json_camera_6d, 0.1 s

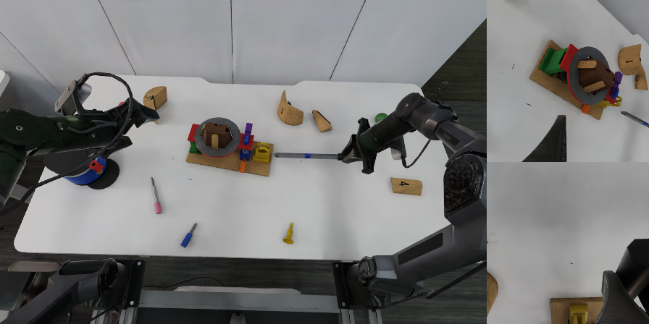R 304 -17 715, -31 40 86, -15 87 -46, 20. L -228 -73 532, 39 -18 90, 76 -50 -42, 95. Camera 765, 2 -44 -90
{"right": {"position": [0.304, -0.017, 0.715], "rotation": [0.939, 0.274, 0.209, -0.151, 0.872, -0.465], "gripper": 0.020}, "left": {"position": [-0.228, -0.073, 0.532], "rotation": [-0.527, -0.848, 0.057, 0.756, -0.498, -0.424], "gripper": 0.095}}

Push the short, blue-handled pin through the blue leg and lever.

{"right": {"position": [0.297, -0.028, 0.722], "rotation": [0.932, 0.295, 0.211, -0.179, 0.879, -0.442], "gripper": 0.000}, "left": {"position": [-0.228, -0.073, 0.532], "rotation": [-0.526, -0.849, 0.057, 0.758, -0.497, -0.422], "gripper": 0.095}}
